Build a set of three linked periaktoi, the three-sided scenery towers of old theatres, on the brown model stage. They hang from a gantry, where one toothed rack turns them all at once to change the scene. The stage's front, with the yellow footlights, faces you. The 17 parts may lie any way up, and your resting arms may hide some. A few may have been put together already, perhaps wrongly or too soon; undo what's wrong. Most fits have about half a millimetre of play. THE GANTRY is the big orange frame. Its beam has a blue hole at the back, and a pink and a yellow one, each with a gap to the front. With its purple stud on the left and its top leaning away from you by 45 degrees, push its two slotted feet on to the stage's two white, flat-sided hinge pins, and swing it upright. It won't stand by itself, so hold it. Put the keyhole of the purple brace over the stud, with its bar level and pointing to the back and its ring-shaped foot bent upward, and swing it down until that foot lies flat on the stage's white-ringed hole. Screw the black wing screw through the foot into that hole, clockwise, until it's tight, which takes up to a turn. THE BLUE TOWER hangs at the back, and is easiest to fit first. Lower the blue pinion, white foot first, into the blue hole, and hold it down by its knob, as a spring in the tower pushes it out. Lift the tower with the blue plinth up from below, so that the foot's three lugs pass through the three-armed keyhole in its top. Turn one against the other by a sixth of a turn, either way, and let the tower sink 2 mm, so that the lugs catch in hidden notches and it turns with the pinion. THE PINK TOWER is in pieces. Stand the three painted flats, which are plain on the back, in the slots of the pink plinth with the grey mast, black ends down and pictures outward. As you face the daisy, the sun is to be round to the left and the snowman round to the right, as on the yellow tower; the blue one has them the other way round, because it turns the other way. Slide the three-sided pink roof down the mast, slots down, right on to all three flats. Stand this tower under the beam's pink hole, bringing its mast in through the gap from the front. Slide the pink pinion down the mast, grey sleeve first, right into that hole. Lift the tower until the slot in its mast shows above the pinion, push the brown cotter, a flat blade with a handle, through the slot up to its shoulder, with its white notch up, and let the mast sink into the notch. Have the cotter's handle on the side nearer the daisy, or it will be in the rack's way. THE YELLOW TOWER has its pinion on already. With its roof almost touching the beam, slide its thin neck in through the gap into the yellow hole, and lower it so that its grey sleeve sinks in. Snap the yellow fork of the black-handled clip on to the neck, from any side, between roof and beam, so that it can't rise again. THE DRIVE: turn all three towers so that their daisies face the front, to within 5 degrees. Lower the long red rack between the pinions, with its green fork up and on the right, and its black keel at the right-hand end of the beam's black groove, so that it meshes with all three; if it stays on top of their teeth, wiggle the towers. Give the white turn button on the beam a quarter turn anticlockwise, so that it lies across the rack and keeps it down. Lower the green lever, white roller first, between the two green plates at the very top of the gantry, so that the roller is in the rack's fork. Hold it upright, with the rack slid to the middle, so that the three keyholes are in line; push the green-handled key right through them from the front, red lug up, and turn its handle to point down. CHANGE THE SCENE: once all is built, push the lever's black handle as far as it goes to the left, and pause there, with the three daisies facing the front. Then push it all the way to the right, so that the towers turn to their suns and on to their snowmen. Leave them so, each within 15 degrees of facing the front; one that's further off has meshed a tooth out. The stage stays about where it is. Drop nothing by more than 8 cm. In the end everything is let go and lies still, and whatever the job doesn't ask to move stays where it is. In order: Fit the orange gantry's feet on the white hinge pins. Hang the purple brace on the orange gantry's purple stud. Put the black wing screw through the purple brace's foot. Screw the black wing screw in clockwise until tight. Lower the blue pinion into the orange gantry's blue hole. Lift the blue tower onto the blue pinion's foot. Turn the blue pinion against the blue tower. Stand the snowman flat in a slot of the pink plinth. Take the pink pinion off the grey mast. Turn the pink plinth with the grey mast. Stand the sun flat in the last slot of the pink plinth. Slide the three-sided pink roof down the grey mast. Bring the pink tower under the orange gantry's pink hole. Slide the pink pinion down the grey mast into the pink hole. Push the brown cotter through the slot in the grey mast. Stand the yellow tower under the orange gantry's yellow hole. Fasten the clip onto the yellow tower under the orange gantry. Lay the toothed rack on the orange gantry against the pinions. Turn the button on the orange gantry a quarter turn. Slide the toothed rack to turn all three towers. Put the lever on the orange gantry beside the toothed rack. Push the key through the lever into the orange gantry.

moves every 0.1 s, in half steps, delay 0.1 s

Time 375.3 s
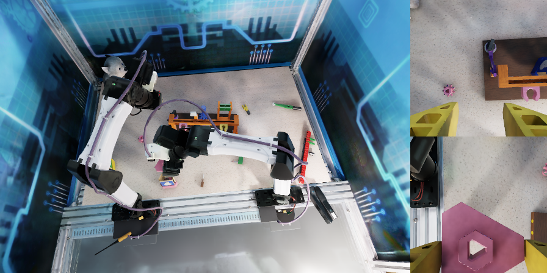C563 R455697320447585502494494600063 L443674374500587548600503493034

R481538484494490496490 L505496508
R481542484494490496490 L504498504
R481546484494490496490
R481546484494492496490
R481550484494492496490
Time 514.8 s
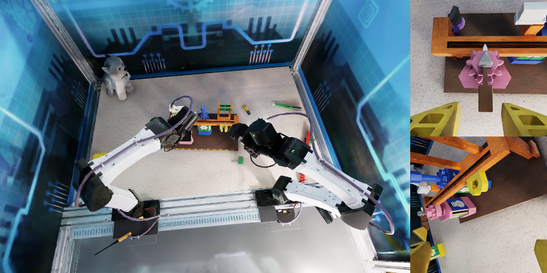C563 R524695344452567557566570472083 L467700358498583556600503499031

L503458484
L501474488
L497484492
L499484494
L500484496
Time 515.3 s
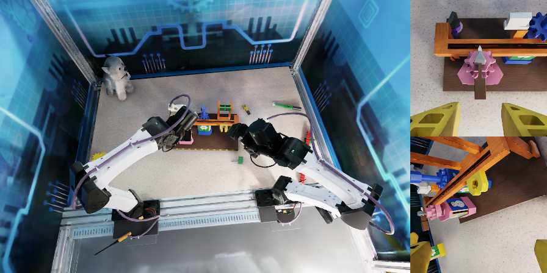C563 R524695344452567557566570472083 L468696356500582557600501498031

L500484496
L500486498
L498494498
hold
hold
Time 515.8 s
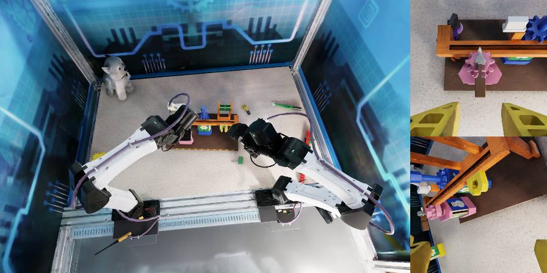C563 R524695344452567557566570472083 L468694356500582557600501498031

hold
hold
hold
L473500492504484502500
L443500481508468505500
L443502481506468504500
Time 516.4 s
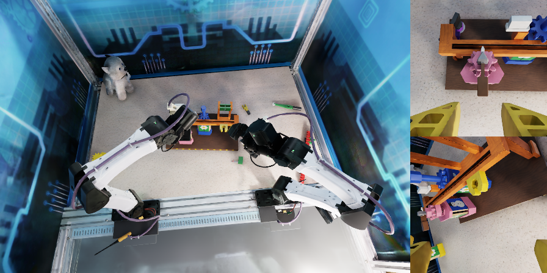C563 R524695344452567557566570472083 L467693355498581558600501501031

L428510468509462507500
L419520457509458511500
L431526460507466511500
L423520463511462511540
L415520465517458511540
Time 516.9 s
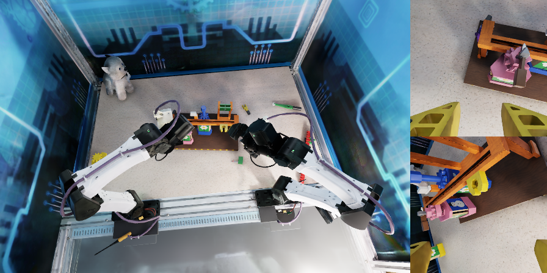C563 R524695344452567557566570472083 L456692349486577563597500522041

L428522470513466511528
L420522469515464511508
L410520472517462511500
L426522476511470513500
L420524477513468513500
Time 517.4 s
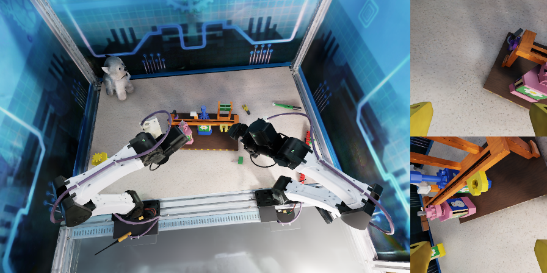C563 R524695344452567557566570472083 L444693344471569566591497542078

L414526477513464515500
L422530477509470515500
L418530477507468515500
L408534476507464515500
L417532479503468516500
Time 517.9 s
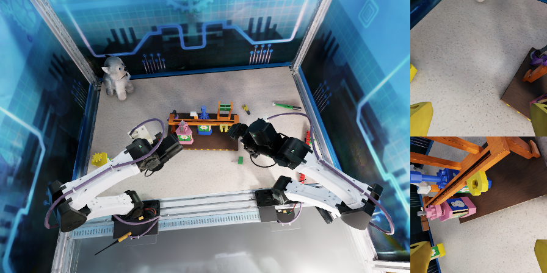C563 R524695344452567557566570472083 L433696341459564565582494557078

L414534479501466516500
L410538478501462516500
L421536479499468516500
L425538482503466512500
L423540487507462511500
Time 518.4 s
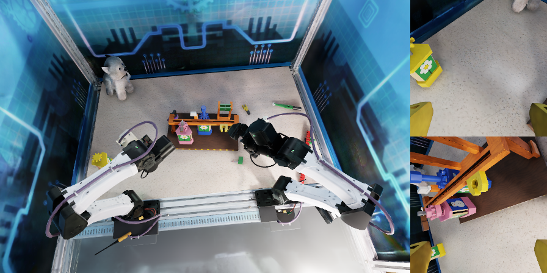C563 R524695344452567557566570472083 L420701338444560557568494573078

L414554499515456509500
L418558515525456508500
L426562524527460510500
L429562528527464512500
L437560529523470516500
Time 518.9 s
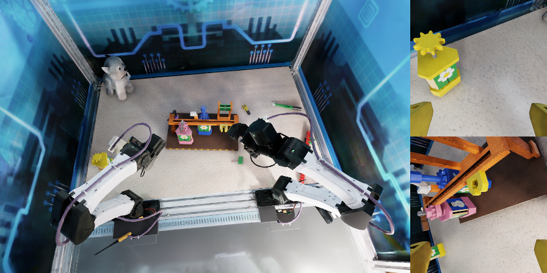C563 R524695344452567557566570472083 L405710338428553544545487589078

L441564509508476519500
L444562493496480520500
L448560479488484519500
L452554476484486519500
L462542477485490517500
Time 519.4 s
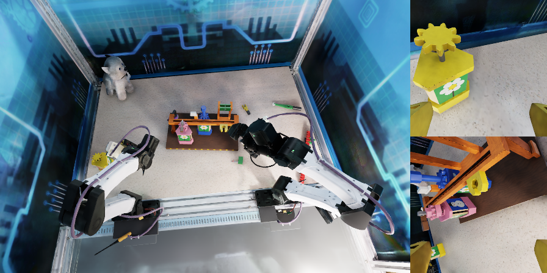C563 R524695344452567557566570472083 L395721339418546534530485594078

L466536477485492515500
L468534475485492515500
L468534473483492515500
L472532474483492515500
L474528474485494513500
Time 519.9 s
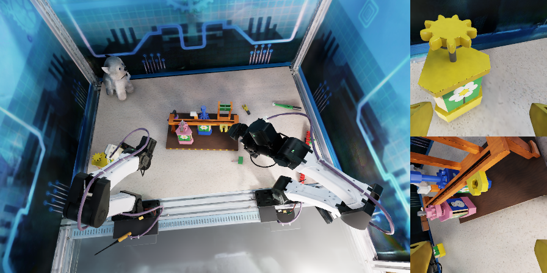C563 R524695344452567557566570472083 L390725337414543528526489596078

L474528472485494513500
L474526470483494513500
L474528470483492513500
L478524472483494511500
L480520474485496511500
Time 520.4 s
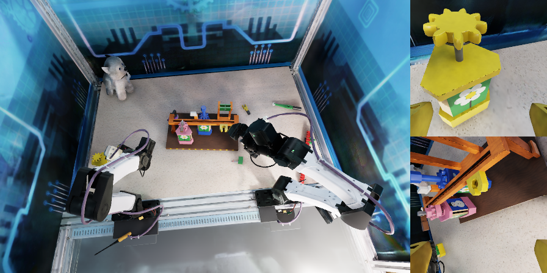C563 R524695344452567557566570472083 L388728336412542524523492597078

L484516475487498509500
L486514475485498509500
L486514475485498509500
L486514475485498509500
L488512479487498507500
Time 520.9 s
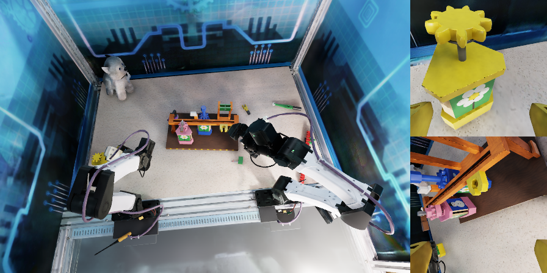C563 R524695344452567557566570473083 L387729335411540523522494597078

L491508487492498505500
L496502496
hold
hold
hold
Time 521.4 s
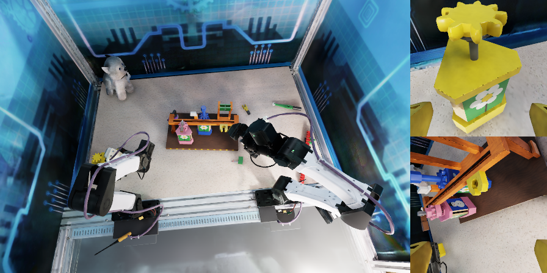C563 R524695344452567557566570472083 L386730333410539520522499598078

hold
L494504522504506498500
L491508539506510497500
L492506542506510497500
L488502541510508495500
L483504533508506495500
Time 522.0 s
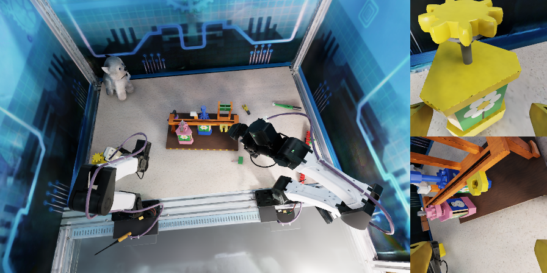C563 R524695344452567557566570473083 L384731335410538521523500597078

L484506521506504495500
L491506517506506495500
L495506516507506493500
L491508509505502492500
L493506509507502493500
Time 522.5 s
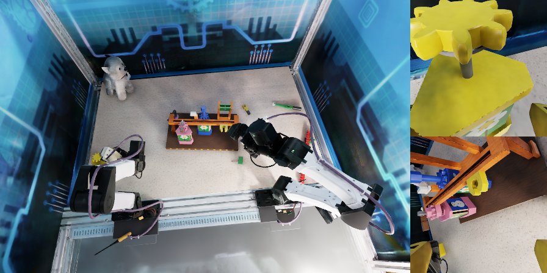C563 R524695344452567557566570473083 L379733335409537519522502598078

L497506512507504493500
L497508510505504492500
L495508510505502492500
L493508509507502493500
L497508510507504493500
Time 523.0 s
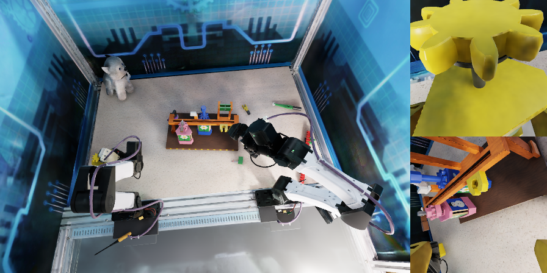C563 R524695344452567557566570473083 L377733333408536517519503598078

L503508512507506493500
L506504519507506493500
L506504519507506491500
L506504519507506491500
L506504519507506493500
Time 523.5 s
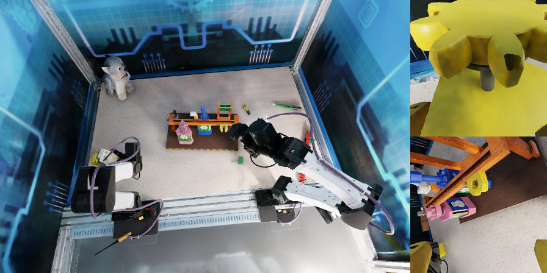C563 R524695344452567557566570473083 L376734333408537517519503598078

L505500516507504493500
L503498512506502497500
L501498508
L501494506
L499496506
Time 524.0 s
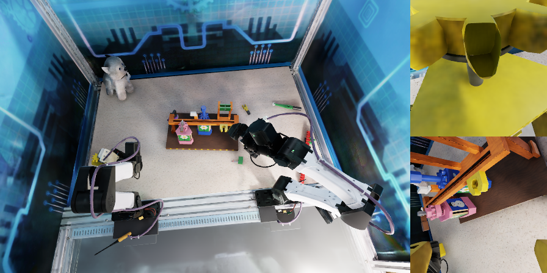C563 R524695344452567557566570473083 L377735334410539519521501598078

L500496504
L500496504
L500496502
L500496502
L500496502
L500496502
L500496502
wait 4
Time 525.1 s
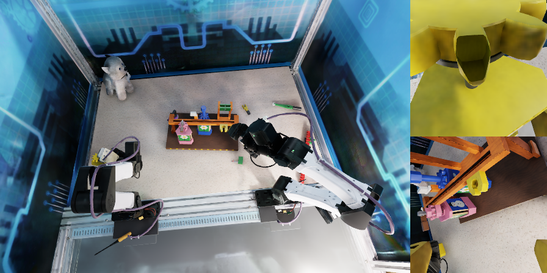C563 R524695344452567557566570473083 L377734335410539520521500598078

L500498500500500500460
L500500500500500500460
L500500498500500500460
L500500498498500500460
L500500498498500500460
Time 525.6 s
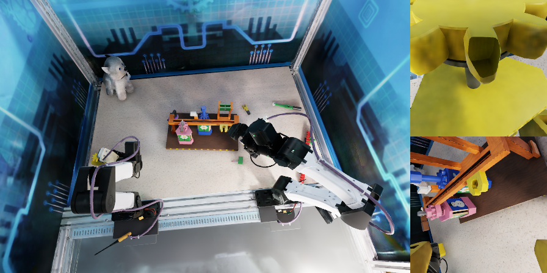C563 R524695344452567557566570473083 L377734335410539520521499598055

L500500498498500500460
L499486494494500499490
L499474490490500499490
L498458496496500500490
L498456500500500500490
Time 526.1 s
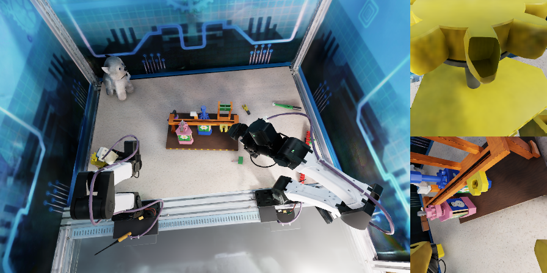C563 R524695344452567557566570473083 L377731335410539520521499598055

L498476498
L499492494494500499490
L499504494490500499490
L498504496494500499490
hold
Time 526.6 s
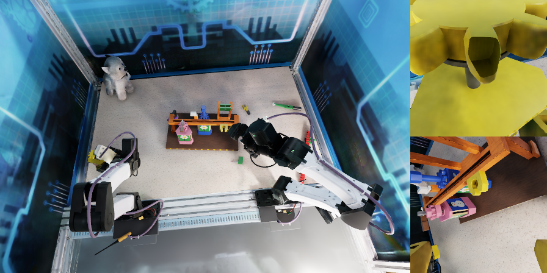C563 R524695344452567557566570473083 L377727335410539521521498598055

hold
hold
L511498507490510501490
L525496516484520501490
L545488532482532502490
L562482547484542503490
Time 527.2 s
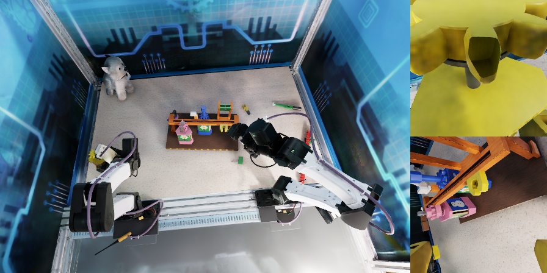C563 R524695344452567557566570473083 L378726336411540522525503597055

L572476552486546505490
L576474549486548505490
L555482533488534503490
L558480529490534503490
L566480530490538505490
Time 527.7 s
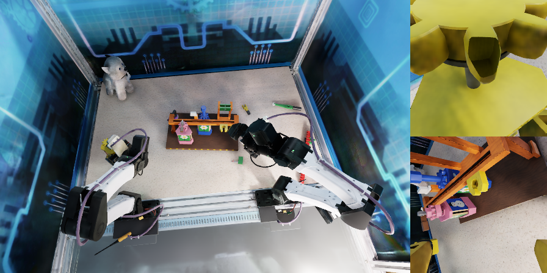C563 R524695344452567557566570473083 L391722345419541543550510586055

L560484525492534503490
L566480526494536503490
L570478524492538505490
L565480520494534503490
L569478518496536504490
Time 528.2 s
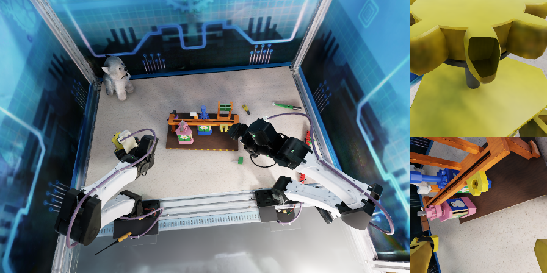C563 R524695344452567557566570473083 L403718350430541558568515571055

L575478516496538504490
L567482514496534504490
L571476512498534504490
L578476509498538504490
L570478508498534502490
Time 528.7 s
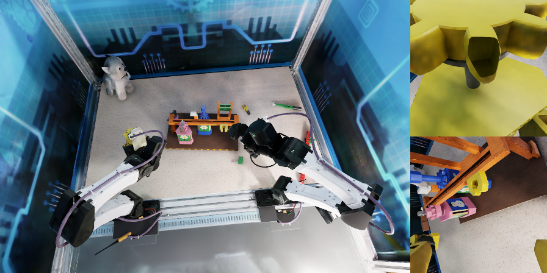C563 R524695344452567557566570473083 L416715353443541571582519554055

L574476504498536502490
L580476503498538502490
L576480500500536500490
L579478497500536498490
L583476495502538498490
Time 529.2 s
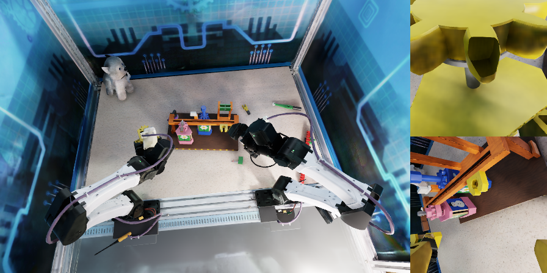C563 R524695344452567557566570473083 L430711354460542581592521534055

L581476495502534496490
L583474491504536494490
L589472490505536492490
L587472487505536492490
L591468488507536487490
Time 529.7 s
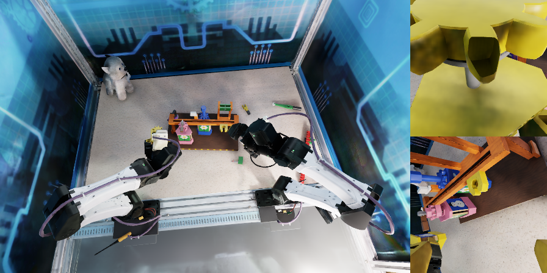C563 R524695344452567557566570473083 L444708352479542588597523512055

L596466484507536485490
L600464482508538481490
L608460481508536475490
L608460481509534471490
L612460477509532469490
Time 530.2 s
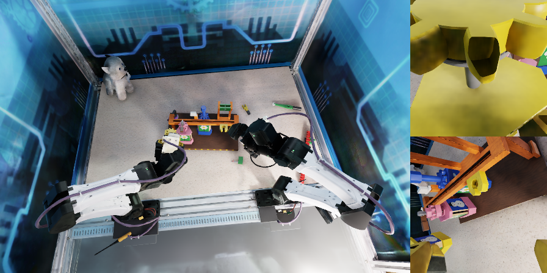C563 R524695344452567557566570473083 L459705348500542591598518491055

L592466484506526472490
L596472480506526472490
L600474476505528470490
L615476470505532468490
L598474476505526470490
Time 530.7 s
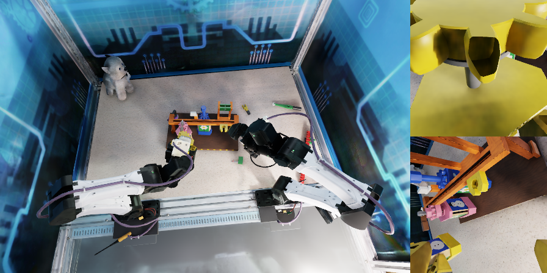C563 R524695344452567557566570473083 L474703343518540590597510476055

L601470474505526468490
L605466471505528466490
L617466464503532464490
L601466468503528466490
L603468471505530466490
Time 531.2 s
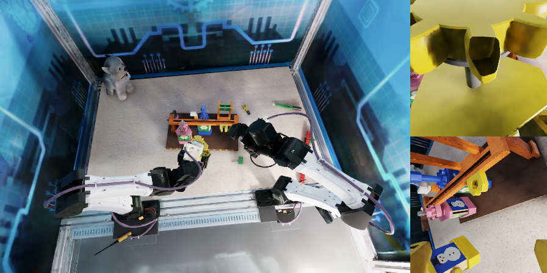C563 R524695344452567557566570473083 L489703338534538586593501462055

L607468471505534464490
L621472466505538464490
L599470470505532468490
L587486489504526474490
L578500509504520480490
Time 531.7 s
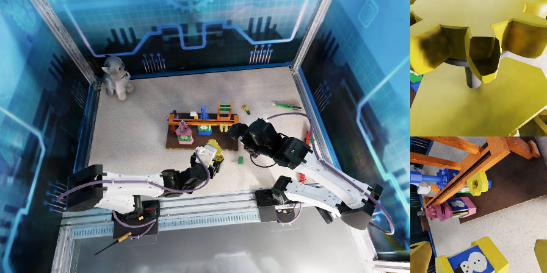C563 R524695344452567557566570473083 L503705335549534580586494449055

L580522523503518486490
L566518524503514486490
L552518528503510488490
L544514530503506490490
L537520535503504494490
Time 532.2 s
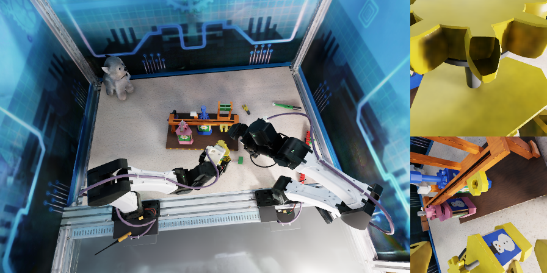C563 R524695344452567557566570473083 L511715339551538577584498445055

L532522531500502496490
L529510518501504492490
L529500518503506488490
L528496520503506486490
L528494524503504484490
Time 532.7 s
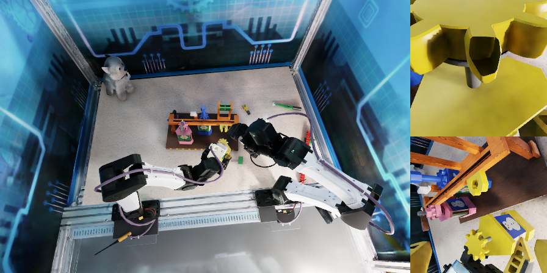C563 R524695344452567557566570473083 L511723345547542577585502447055

L528492522503504484490
L529488516505506484490
L529488514505506484490
L529490514505506484490
L529490516503506484490
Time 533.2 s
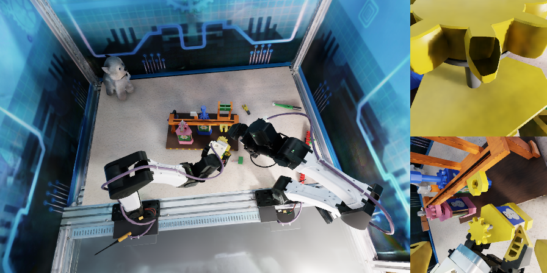C563 R524695344452567557566570473083 L511725349545543578586503448055

L527488514503506484490
L527482508503506484490
L528480502505508484490
L528480500505508484490
L528482500505508484490
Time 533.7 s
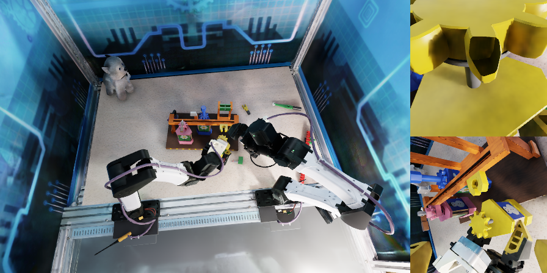C563 R524695344452567557566570473083 L511726351545543578586503449055

L526482502503506484490
L522482502503506486490
L518480502503504486490
L514482503505502488490
L508486503503500492490
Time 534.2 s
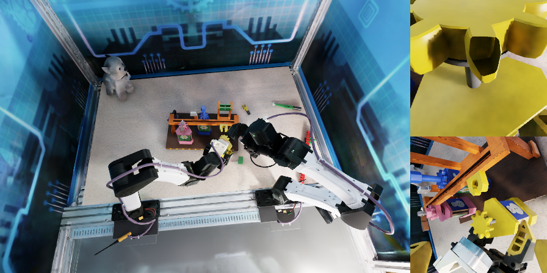C563 R524695344452567557566570473083 L514725351549540577584499446055

L504494502
hold
hold
hold
hold
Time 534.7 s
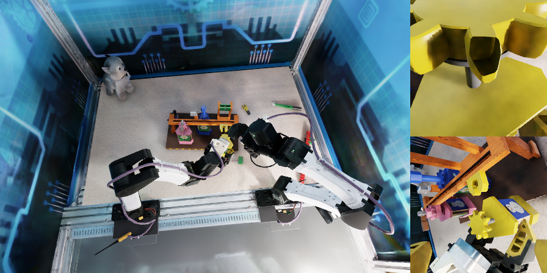C563 R524695344452567557566570473083 L515724351551538577584498446055

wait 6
L498500504500502500490
L499500510
L497500514
L499500516
L503500516
L507500517
L509498517504506500490
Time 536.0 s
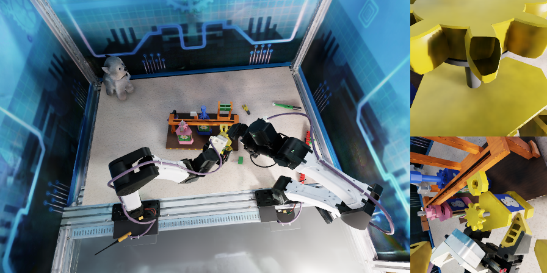C563 R524695344452567557566570473083 L513724355550539577585497447055

L509496517504506500490
L509496517
L509494517
L507494513502502498490
L507496513
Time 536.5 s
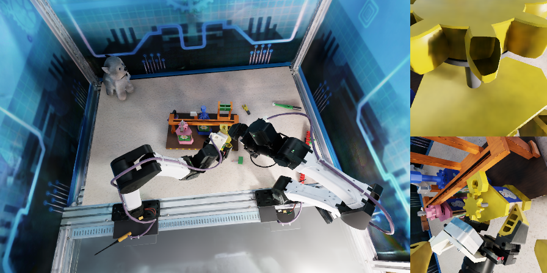C563 R524695344452567557566570473083 L513725358550539577585498447055

L507496513
L505498512
L505500508
L506498503
L508498499
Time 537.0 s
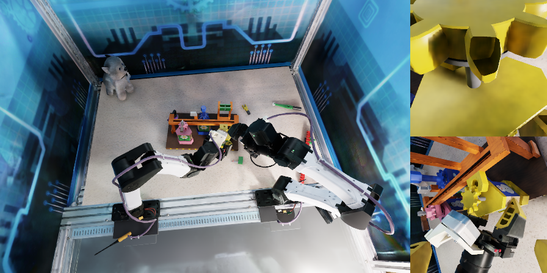C563 R524695344452567557566570473083 L513725361549539578585497447055

L506496499
L506496499
L506496499
L506496499
L504496500
hold
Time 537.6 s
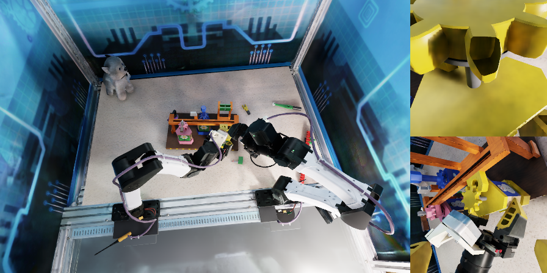C563 R524695344452567557566570473083 L514725361550539577584498446055

hold
hold
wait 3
L500500502
L501498506
L501500508
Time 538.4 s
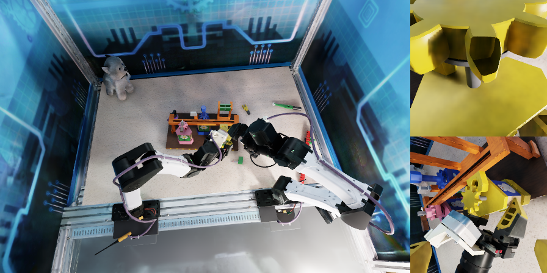C563 R524695344452567557566570473083 L514724361551538577584498446055

L501500512
L499504512
L499502512500502502490
L499504510
L499502510
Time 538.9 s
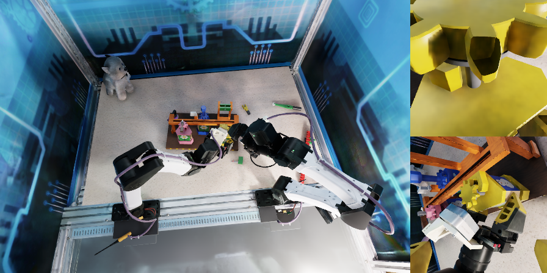C563 R524695344452567557566570473083 L515724363551538577584497446055

L499502508
L499502510
L499504510
L499504512
L499504512
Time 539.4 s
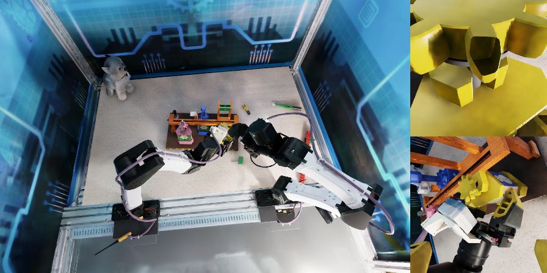C563 R524695344452567557566570473083 L514724365551538577584498446055

L499502512
L499502508
hold
hold
hold
